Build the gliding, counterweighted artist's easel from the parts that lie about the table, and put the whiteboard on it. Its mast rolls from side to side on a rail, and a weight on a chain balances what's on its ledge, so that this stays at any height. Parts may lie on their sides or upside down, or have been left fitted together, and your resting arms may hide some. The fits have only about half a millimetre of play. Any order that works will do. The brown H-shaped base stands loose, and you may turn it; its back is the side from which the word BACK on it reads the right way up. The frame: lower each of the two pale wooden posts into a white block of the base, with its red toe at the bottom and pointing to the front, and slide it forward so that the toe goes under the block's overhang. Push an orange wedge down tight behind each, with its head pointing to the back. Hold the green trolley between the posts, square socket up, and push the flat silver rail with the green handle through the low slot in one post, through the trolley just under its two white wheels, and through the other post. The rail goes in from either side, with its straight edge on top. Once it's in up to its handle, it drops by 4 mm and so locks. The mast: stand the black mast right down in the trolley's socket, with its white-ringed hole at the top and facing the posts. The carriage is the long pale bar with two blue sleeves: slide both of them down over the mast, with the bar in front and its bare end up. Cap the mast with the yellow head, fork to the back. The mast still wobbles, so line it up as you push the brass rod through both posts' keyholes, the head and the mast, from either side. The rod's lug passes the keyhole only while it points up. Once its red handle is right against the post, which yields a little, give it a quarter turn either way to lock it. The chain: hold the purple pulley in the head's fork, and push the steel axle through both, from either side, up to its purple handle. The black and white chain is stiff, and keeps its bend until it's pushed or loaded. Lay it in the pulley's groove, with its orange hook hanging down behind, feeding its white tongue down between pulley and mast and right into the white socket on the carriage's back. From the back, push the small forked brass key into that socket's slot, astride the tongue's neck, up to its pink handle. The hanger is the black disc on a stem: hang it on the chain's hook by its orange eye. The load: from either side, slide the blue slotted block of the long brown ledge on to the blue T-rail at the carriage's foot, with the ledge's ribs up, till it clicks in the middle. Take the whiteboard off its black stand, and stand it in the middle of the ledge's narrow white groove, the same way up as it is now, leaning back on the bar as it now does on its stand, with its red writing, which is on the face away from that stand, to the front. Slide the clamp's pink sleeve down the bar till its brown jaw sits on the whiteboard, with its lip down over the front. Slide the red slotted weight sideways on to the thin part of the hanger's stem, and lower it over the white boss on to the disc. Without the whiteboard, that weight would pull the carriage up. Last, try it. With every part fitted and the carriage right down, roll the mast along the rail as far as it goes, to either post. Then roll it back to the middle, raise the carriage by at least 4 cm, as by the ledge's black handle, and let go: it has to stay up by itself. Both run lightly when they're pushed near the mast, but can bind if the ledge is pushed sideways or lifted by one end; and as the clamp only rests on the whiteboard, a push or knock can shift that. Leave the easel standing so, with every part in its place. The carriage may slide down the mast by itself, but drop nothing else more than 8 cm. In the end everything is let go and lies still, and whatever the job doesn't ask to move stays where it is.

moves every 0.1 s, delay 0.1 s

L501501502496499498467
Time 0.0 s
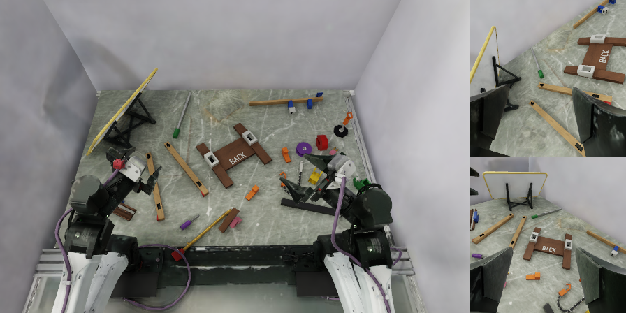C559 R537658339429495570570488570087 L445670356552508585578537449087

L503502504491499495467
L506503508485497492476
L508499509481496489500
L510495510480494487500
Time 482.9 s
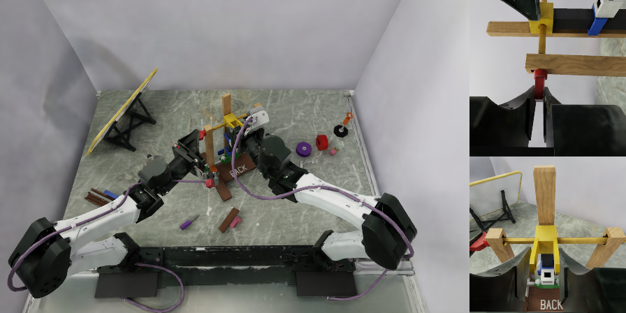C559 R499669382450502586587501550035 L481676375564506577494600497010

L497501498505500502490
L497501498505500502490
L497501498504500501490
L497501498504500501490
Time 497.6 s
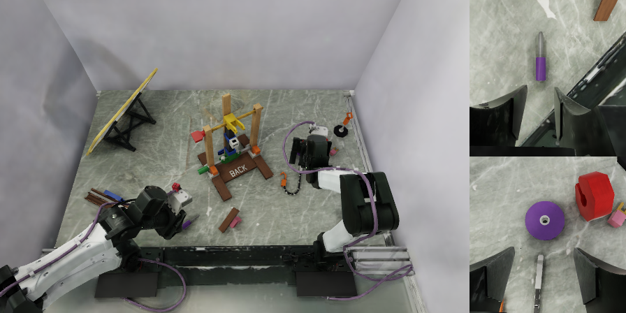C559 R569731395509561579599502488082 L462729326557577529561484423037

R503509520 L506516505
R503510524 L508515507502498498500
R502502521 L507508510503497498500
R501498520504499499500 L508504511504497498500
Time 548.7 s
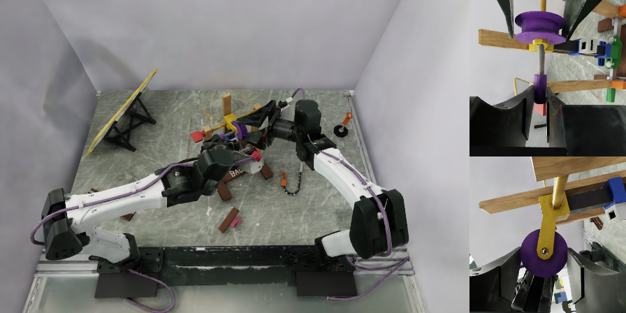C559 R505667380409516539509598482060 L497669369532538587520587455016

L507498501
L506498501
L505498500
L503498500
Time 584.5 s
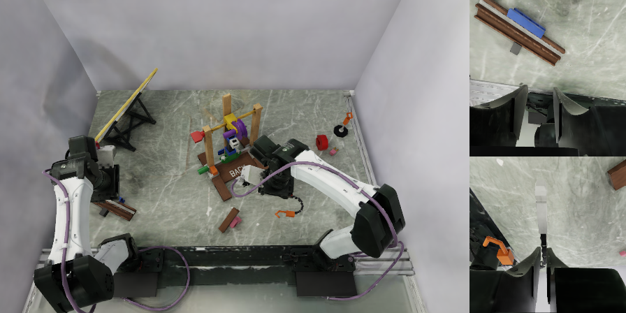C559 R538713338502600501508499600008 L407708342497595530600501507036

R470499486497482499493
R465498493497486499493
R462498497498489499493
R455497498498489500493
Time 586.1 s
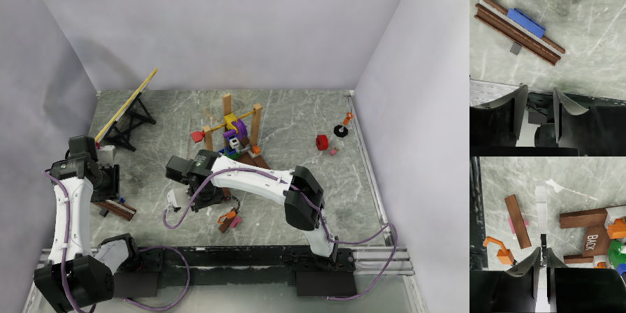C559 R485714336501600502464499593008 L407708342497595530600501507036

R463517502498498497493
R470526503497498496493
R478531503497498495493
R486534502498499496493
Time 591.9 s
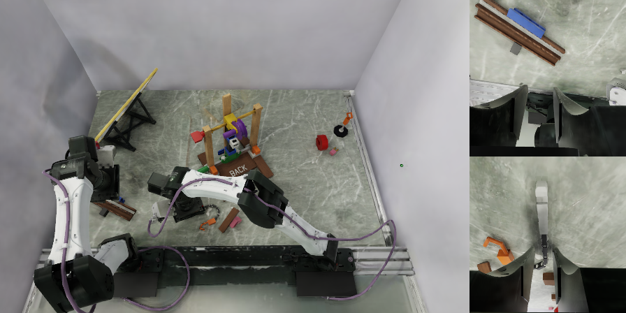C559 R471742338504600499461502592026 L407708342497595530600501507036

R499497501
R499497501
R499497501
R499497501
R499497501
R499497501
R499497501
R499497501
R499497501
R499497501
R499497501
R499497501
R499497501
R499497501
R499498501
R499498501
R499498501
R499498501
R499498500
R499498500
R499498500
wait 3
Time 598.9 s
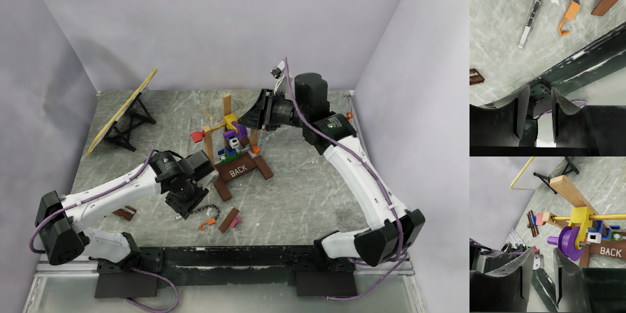C559 R508650373418533546555567550026 L470711327512599504572494431030

R538484499494512526500 L525509504496523508500
R530486498495508525500 L516512523497522507500
R524490498496506523500 L511514533497522505500
R519494498496504521500 L508515539498521503500
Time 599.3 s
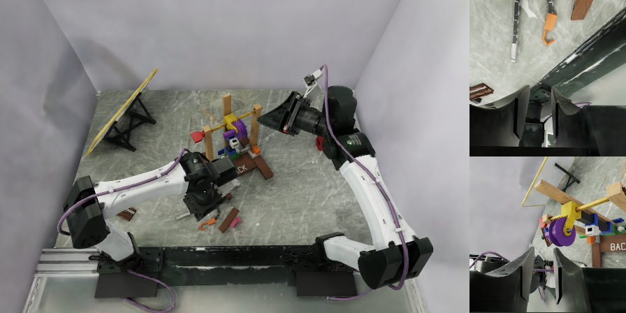C559 R521648372419520555545582536026 L479715330505600498557496418030

R516501498495503521500 L508521538498520502500
R516504497494502521500 L508527535498519501500
R513504497495501519500 L506527528498516501500
R509511497493499519500 L504528519499512500500
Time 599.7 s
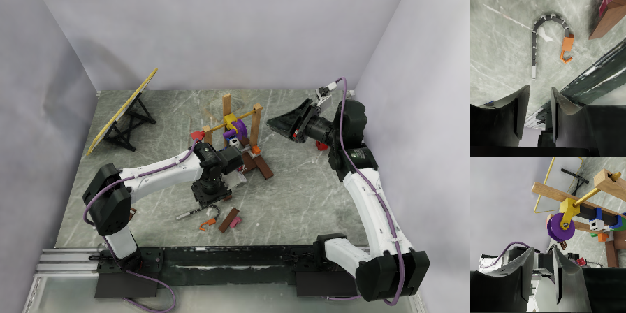C559 R527652371419512558531592524026 L481723340501600496543496410030

R504518497492496520500 L503527511499508499500
R499530495489494521500 L502520505500505498500
R496532495488493521500 L497515500498502500500
R496520496492494516500 L495510498498501501500
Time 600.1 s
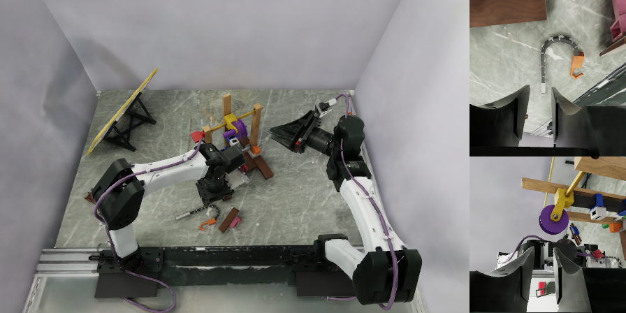C559 R527662370416506553513599509026 L483728343503600498538497407030

R491511501496495513500 L494507497497501502500
R488505503498496511500 L493507496497501502500
R485508504498497509500 L492507495496500503500
R486511503497497508500 L492506495496500503500
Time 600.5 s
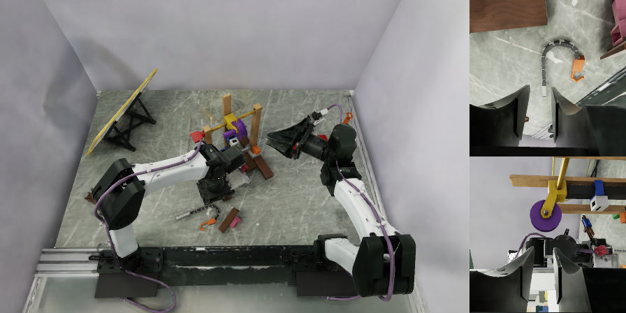C559 R525666370413502549503600501026 L484728344504600499537497407030

R489506505500500505500 L491506495496500503500
R491502507502501504500 L491506495496500503500
R492500508503502503500 L492506495497500503500
R493501509502503502500 L492506495497500503500
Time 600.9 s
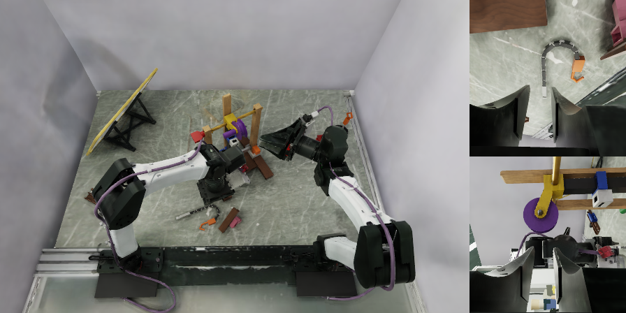C559 R521668370411500546499600499026 L484729344504600498537497407030

R494500510502503502500 L492505495497500503500
R494499510503503502500 L491506495496500503500
R495497510503503502500 L491506495496500503500
R497496509504503502500 L491506495497500503500
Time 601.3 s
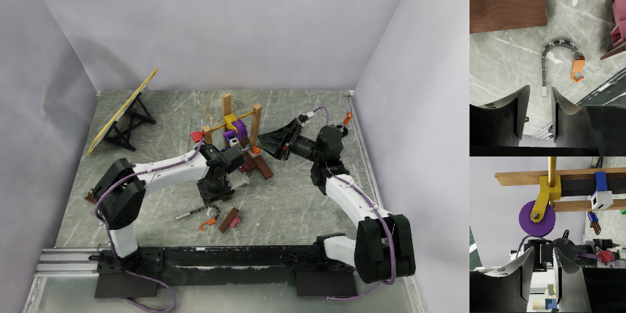C559 R518670372411501546499600497026 L484729344504600498537497407030

R499493507505503501500 L492506495497500503500
R500492506505503501500 L491506495496500503500
R500492506505503501500 L491506495496500503500
R500492505505503501500 L491506495496500503500
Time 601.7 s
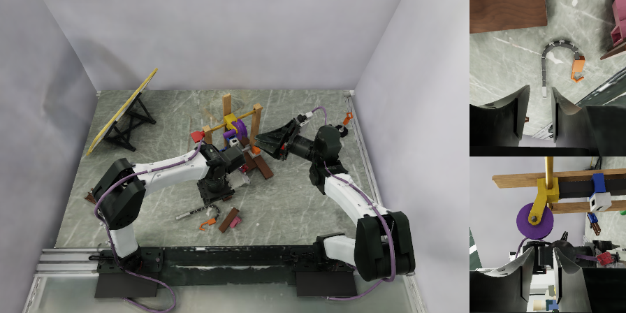C559 R518670372411501546499600497026 L484729344504600499537497407030

R500492505505503501500 L492506495496500503500
R500492505505502501500 L492506495497500503500
R500492505505502501500 L492505495497500503500
R500492505505502501500 L492504495497500502500
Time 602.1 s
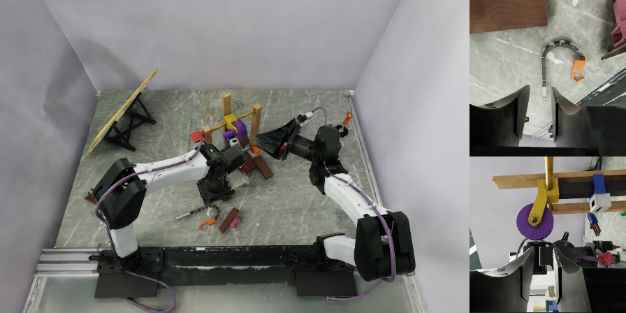C559 R518670372411501547499600497026 L483729344504600498537497407030

R500493504505502501500 L493504495497500502500
R500493504505502501500 L493504495497500502500
R500493504505502501500 L493503495497500502500
R500493504504502501500 L493503495497500502500
R500493504505502501500 L493503495497500502500
R500493504504502501500 L493503495497500502500
R500493504504502501500 L493503495497500502500
R500494504504502501500 L494503496498500502500
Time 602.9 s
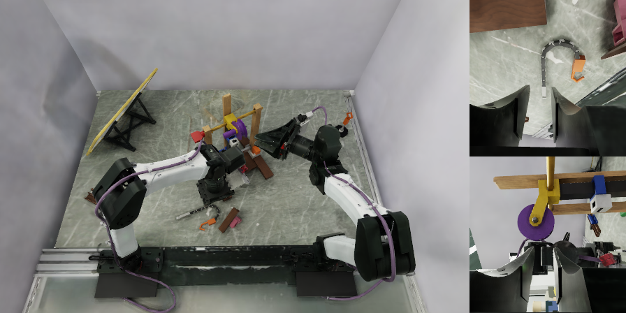C559 R518670373412500547499600497026 L483729343503600497537496407030

R501494504504502501500 L495502496
R501494503504502501500 L496501497
R500494503504501501500 L497500498
R500494503504501501500 L498499498
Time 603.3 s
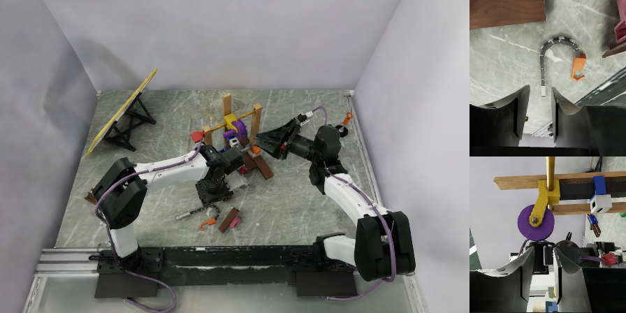C559 R518670373412500547499600497026 L482730343503600496537496407030

R500494503504501501500 L498499499
R501494503504501501500 L498499499
R500494503504501501500 L498499499
R500495503503501501500 L498499499
R500496503503501501500 L498499498
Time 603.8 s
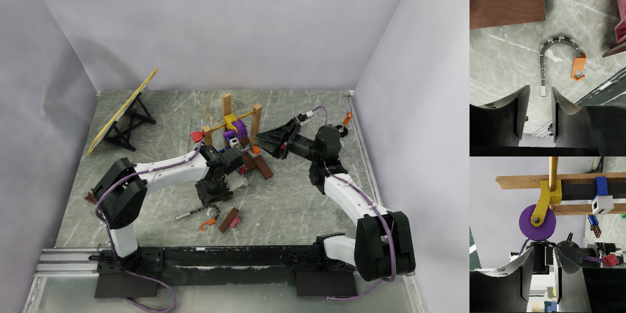C559 R518669373412499547499600499026 L482730343503600496537496407030

R500496503 L499499499
R500497503
R501497503
R501497503
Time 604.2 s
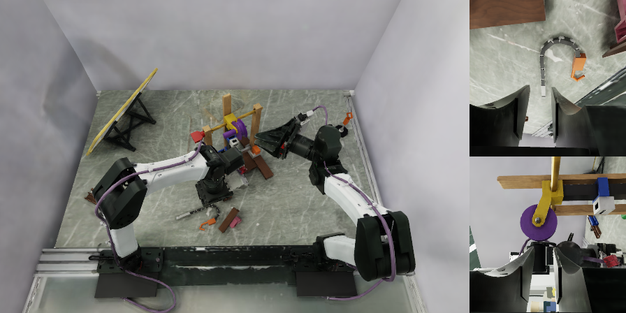C559 R518669373412499547499600500026 L482730343503600496537496407030

R500498503
R501498503 L500505500500500500494
R501498503 L499510500500500500494
R501498503 L499515500500500500495
R500497503 L500519500
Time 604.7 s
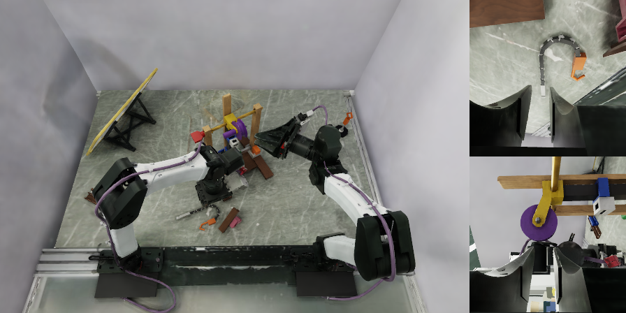C559 R518669373412499547499600500026 L481732342501600495537495407024

R500498503 L503520503
R500498502 L505520504
R501497502 L505515504
R501498502 L505513504
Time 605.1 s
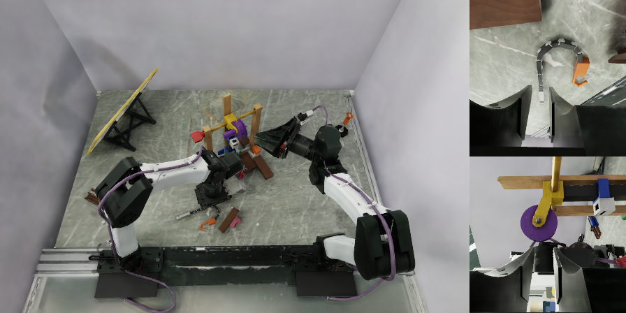C559 R518669373412498547498600500026 L480737341500600494537495407024

R501498502 L505511504
R501498502 L505511504
R501498502 L504512504
R501498502 L503511503
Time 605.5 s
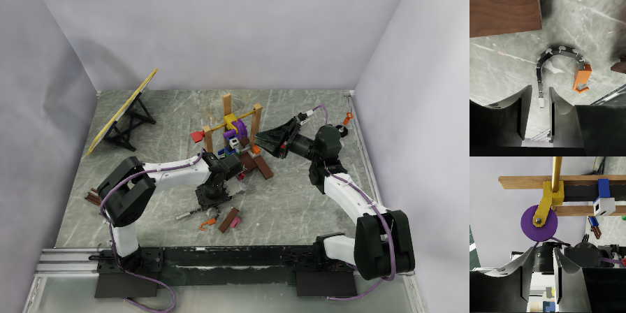C559 R518669373412498547498600501026 L481739342501600495537495407024

R500498502 L503511503
R501499502 L503511503
R501499502 L504511503
R501499502 L503509503
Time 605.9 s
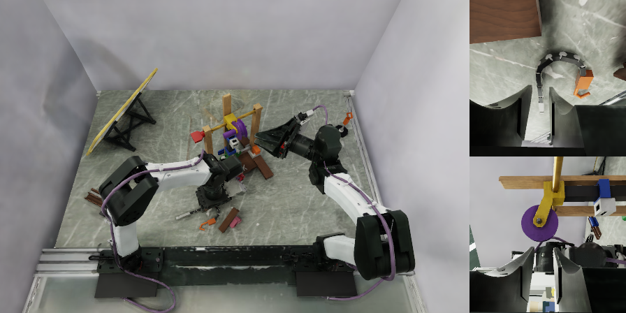C559 R518668373412498547498600501026 L481741342501600495537495407024

R500499502 L503507503
R501499502 L503504503
L503504503
L502504502
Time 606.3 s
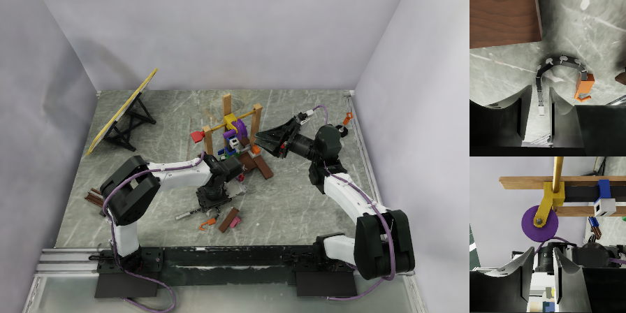C559 R518668373412498547498600501026 L481742342501600495537495407024

L502504502
L502504502
L502503502
L502503502
L502503502
L502503502
L502503502
L502503502
L501503501
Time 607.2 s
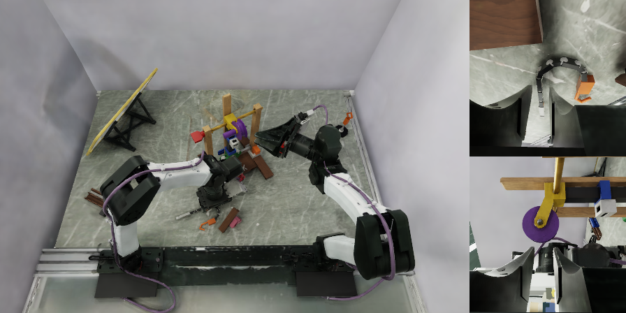C559 R518668373412498548498600501026 L481742342502600496537495407024

L501502501
hold
hold
hold
